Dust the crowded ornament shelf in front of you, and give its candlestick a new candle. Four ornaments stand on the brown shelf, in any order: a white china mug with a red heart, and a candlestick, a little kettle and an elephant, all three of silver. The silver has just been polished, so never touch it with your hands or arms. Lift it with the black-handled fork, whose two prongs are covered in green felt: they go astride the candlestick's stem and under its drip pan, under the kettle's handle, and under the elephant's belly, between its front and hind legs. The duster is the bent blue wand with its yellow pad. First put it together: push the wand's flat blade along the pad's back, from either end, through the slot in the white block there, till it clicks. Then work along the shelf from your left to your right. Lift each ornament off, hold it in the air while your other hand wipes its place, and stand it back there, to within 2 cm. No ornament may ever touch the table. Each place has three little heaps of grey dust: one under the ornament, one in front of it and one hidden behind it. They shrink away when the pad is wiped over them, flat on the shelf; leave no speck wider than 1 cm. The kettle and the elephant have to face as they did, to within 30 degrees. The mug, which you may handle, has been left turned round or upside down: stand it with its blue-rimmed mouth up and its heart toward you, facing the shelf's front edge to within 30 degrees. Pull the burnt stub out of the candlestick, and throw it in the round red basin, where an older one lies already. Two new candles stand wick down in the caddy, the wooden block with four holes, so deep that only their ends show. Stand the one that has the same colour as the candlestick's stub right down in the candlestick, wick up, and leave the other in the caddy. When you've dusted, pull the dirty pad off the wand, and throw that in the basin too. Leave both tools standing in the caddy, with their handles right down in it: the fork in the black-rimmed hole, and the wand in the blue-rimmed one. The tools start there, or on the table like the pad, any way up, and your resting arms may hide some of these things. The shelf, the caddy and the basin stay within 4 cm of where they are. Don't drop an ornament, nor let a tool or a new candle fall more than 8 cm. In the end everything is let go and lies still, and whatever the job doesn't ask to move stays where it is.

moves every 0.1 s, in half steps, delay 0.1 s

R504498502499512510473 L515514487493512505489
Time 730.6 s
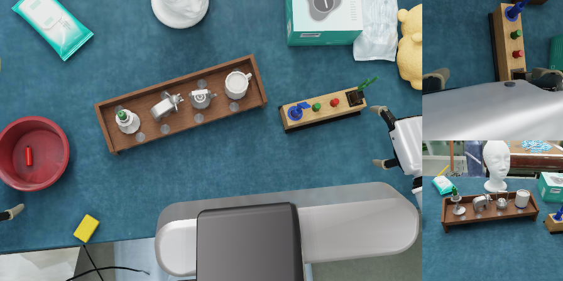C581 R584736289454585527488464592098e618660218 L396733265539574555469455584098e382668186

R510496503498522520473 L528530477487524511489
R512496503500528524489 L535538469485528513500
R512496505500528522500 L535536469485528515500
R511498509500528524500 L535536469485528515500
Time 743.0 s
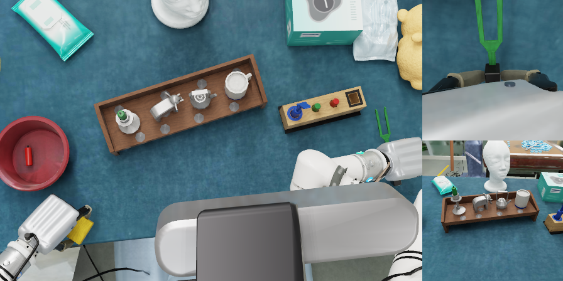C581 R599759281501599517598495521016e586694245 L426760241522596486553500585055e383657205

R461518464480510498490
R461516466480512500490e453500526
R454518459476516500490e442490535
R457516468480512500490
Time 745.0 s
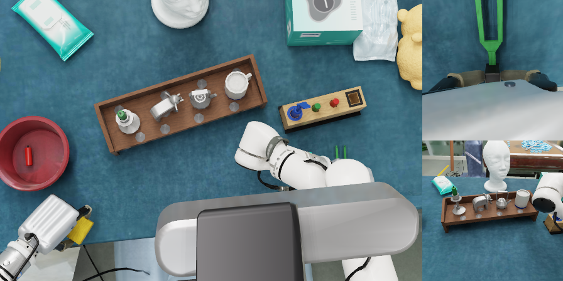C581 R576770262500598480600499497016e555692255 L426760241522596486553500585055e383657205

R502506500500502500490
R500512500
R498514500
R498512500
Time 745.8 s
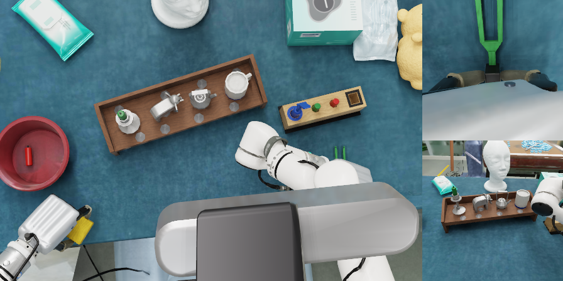C581 R576774262500598479600499496016e552692255 L426760241522596486553500585055e383657205

R502508502
R500500500
R500500500
hold
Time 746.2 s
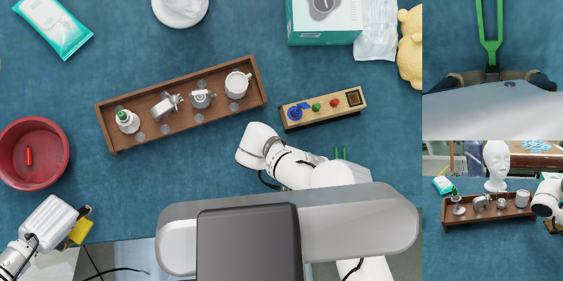C581 R576774262500598480600499497016e552692255 L426760241522596486553500585055e383657205

hold
hold
R500504500
R500506500498500498490
R498508500
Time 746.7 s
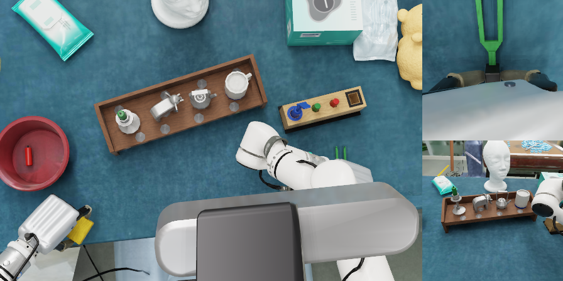C581 R577774262501598479600498496016e551692255 L426760241522596486553500585055e383657205

R496510500
R500500500
R500500500500500500490
hold
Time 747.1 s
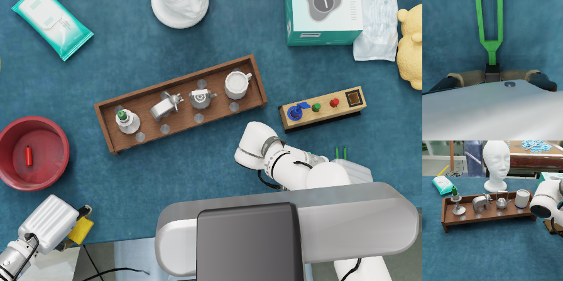C581 R577774262502598479600497496016e550693255 L426760241522596486553500585055e383657205

hold
hold
hold
R498502500500500500528
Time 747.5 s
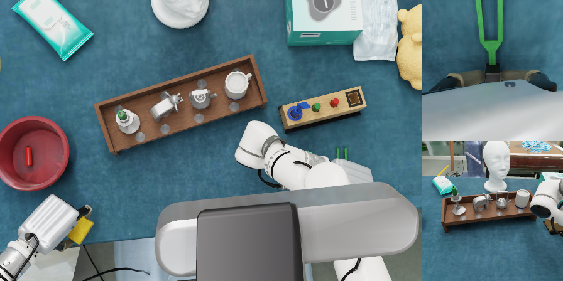C581 R577774262502598479600497496016e550693255 L426760241522596486553500585055e383657205

R498502500500500500528
R498500500500500500518
R502498500500500500505
hold
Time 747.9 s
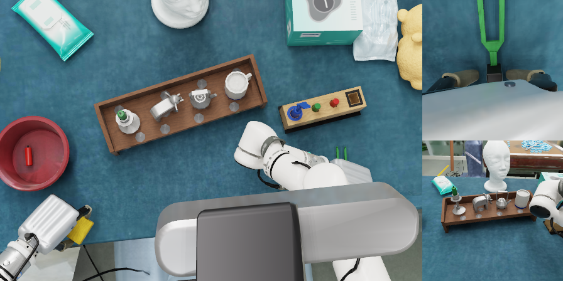C581 R577774262502598479600497496033e550692255 L426760241522596486553500585055e383657205

hold
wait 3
R499462508
R498424516
R494430522505514507500
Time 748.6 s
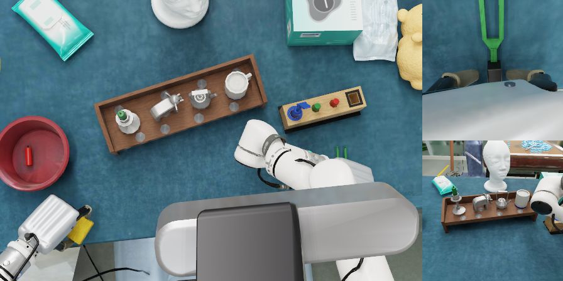C581 R577767264502598479600497496033e553689257 L426760241522596486553500585055e383657205

R486456521509526515500
R482472518510532519505
R484478519512532519505e532454519
R484482517512532519505e533454515
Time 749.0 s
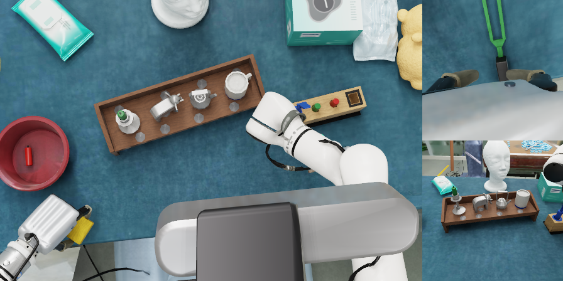C581 R574760268488598488596509475034e561680262 L426760241522596486553500585055e383657205

R484482519512530517500
R482484516510530519500
R482484516510530519500
R484484519512532519500
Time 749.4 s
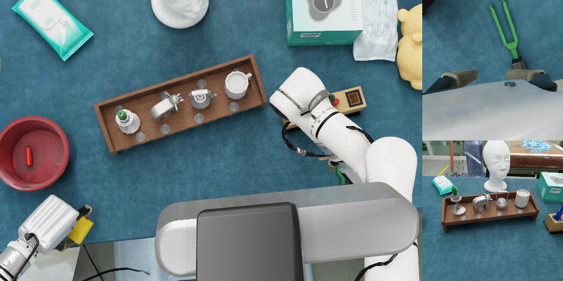C581 R571756271474597500587523457035e568673263 L426760241522596486553500585055e383657205

R482484518512530519500
R482488518510530521500e538470498
R480490516510530521500e537472495
R484490519510532521500
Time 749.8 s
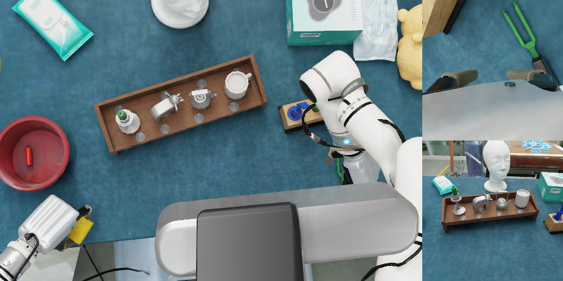C581 R568754275463592515571538441035e576669263 L426760241522596486553500585055e383657205

R482490516510530521500
R482494516510530521500
R482496516510528523500
R482496516510530523500
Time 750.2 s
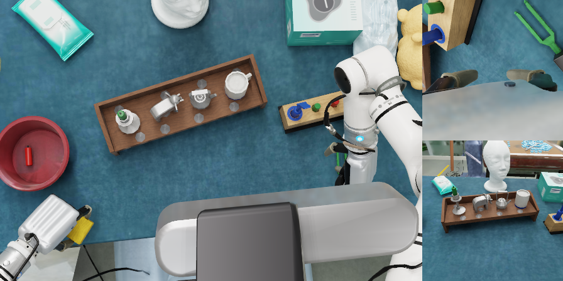C581 R565752278455584529551551431035e584667260 L426760241522596486553500585055e383657205

R482496516508530523500
R480498516508528525500
R482500516508528525500
R483500514508530525506
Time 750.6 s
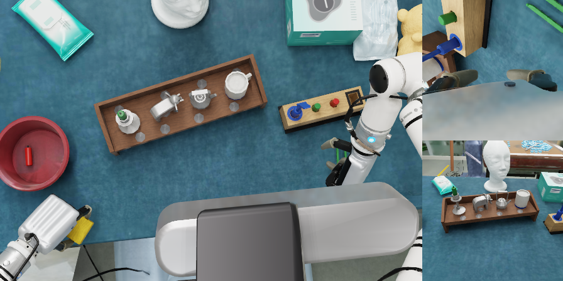C581 R562752281449574543526561426035e592668254 L426760241522596486553500585055e383657205

R483500514508530523506
R482500516508528523500
R482500516508528525500
R483502514508530525500
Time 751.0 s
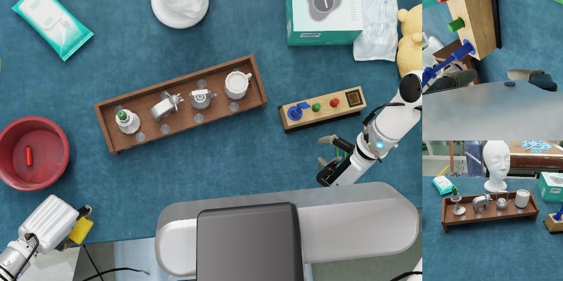C581 R559752283449563558500567426038e600671247 L426760241522596486553500585055e383657205

R481502512508530525500
R481500512508528525500
R483500512506528525500
R483502512506530525500
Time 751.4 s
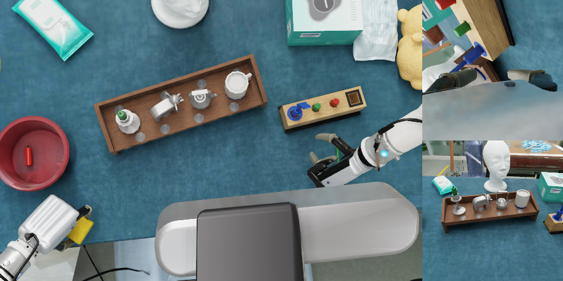C581 R556753286452552571474568432038e605677239 L426760241522596486553500585055e383657205

R483502512506530525500
R485500513504530524500
R485500513504530524500
R485500513504530524500
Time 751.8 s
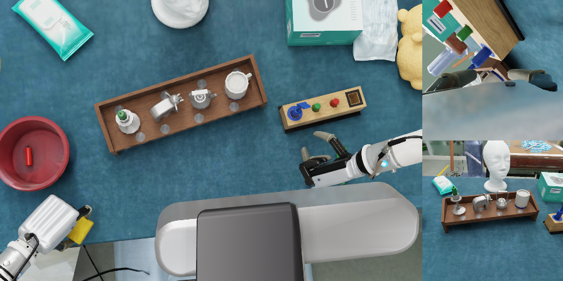C581 R553753288461543581449564442038e608683229 L426760241522596486553500585055e383657205

R487500513504530524500
R487498513504530524500
R487498511504530524500
R487498511504530524500
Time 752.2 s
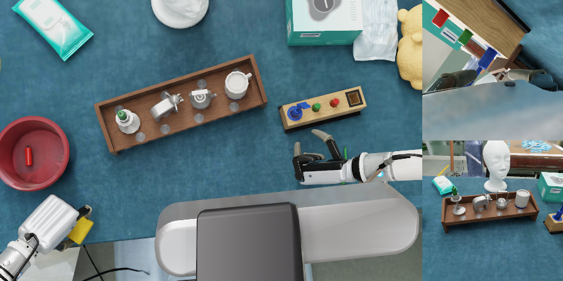C581 R551753290472536589428554456038e607690219 L426760241522596486553500585055e383657205

R489498511504530522500
R489498511504532524500
R489498511504532524500
R491498511502530524500
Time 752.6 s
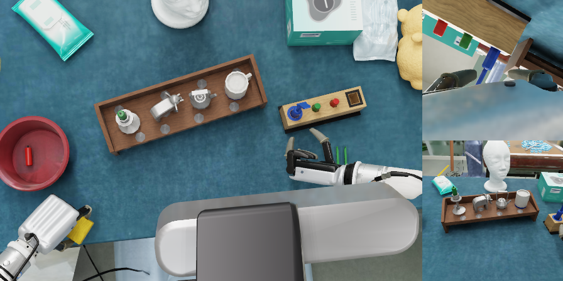C581 R549754291487531594413542474038e604698209 L426760241522596486553500585055e383657205

R491496513502530524500
R491496513502530524500
R491498511502530524500
R491498511502532524500
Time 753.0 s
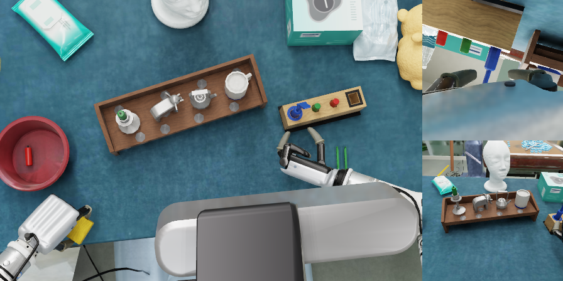C581 R547754293502529596404526494038e596705200 L426760241522596486553500585055e383657205

R491498511502532522500
R491496511504532522500
R491498509502530524500
R491498509502530524500e456516472
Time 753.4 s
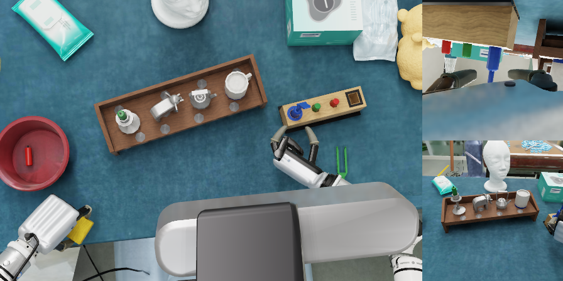C581 R545753295518529594402510515038e587711192 L426760241522596486553500585055e383657205

R493498511502530524500e458514476
R493504505498518516500
R498502502499506506500
hold
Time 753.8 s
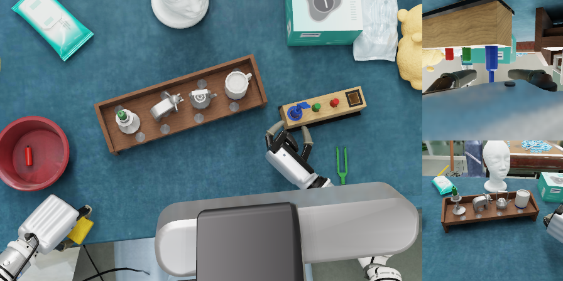C581 R544753296526531591404500528038e580713189 L426760241522596486553500585055e383657205

hold
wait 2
R509508529
R519516556500502500500
R514510546
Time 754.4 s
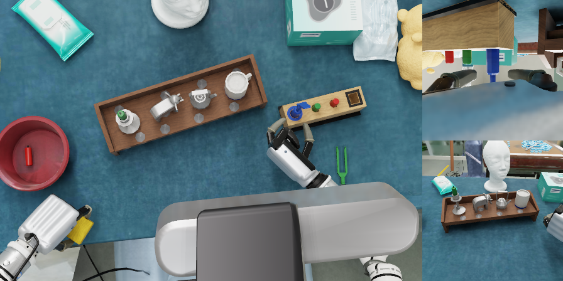C581 R546755302527531591404500529038e581714193 L426760241522596486553500585055e383657205

R507506529
R508508525e523492534
R506504517500500500489e522492522
R502504504498500500489
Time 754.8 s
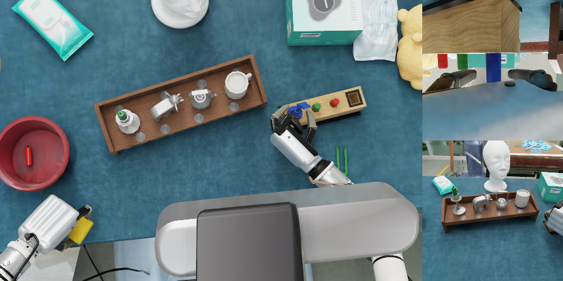C581 R548756307528531591404499529038e583714200 L426760241522596486553500585055e383657205

hold
hold
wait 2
R500500500500500500489
R500500500500500500489
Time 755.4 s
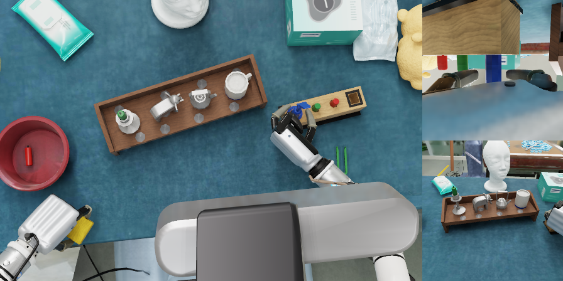C581 R548756307528531591404500529026e584713201 L426760241522596486553500585055e383657205

hold
hold
hold
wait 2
R500500500500500500482
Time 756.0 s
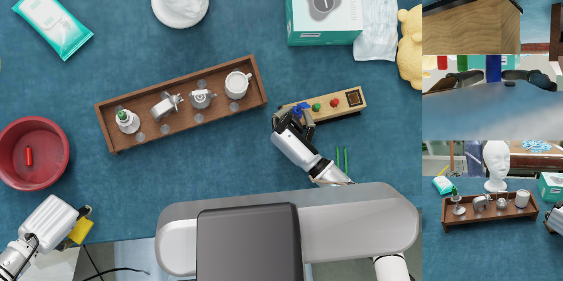C581 R548756307528531591404500529021e584713201 L426760241522596486553500585055e383657205

R500500500500500500482
R500500500500500500489
R500500500500500500489
R500500500500500500489
R500474500
R500450500
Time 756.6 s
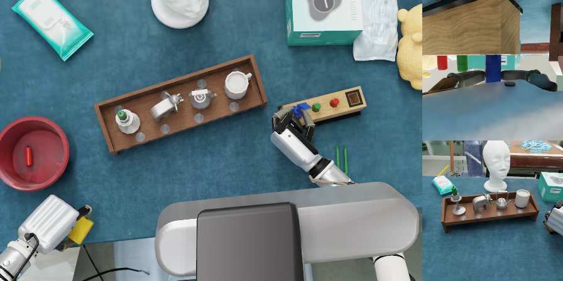C581 R548755307528532591404500529016e585713199 L426760241522596486553500585055e383657205

R500436500
R500438500
R500438500e544472484
R500438500e545468488
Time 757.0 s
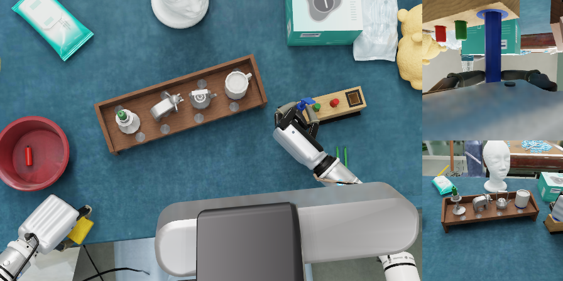C581 R548742307528531591404500529016e590709195 L426760241522596486553500585055e383657205

R500466500
R500488500
hold
hold
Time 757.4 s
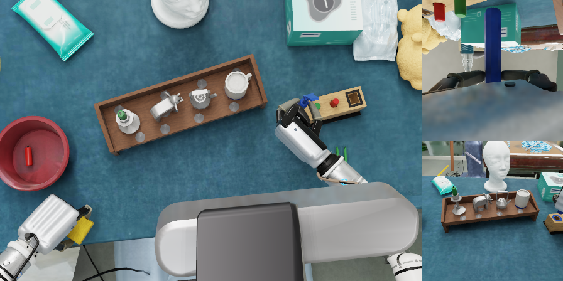C581 R548737307528531591404500529016e596705194 L426760241522596486553500585055e383656206

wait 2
R491494493495490487490 L515486509487496493490
R483490484490482475490 L532474519473490483490
R478484482491476469490 L540466528471490483490
R478484482491476469490 L538468524469490483490
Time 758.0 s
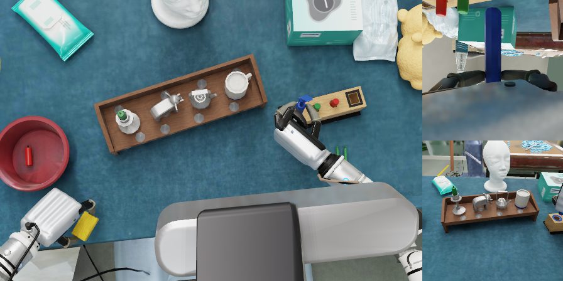C581 R545736304522534591403514519016e603698198 L431755244533591473548508587055e385651211

R477484484493476471490 L538468524469490483490
R477484484493476471490 L536468524471492485490
R477484484491476469490 L538468524471492485490
R477484484491476469490 L536468524471490485490
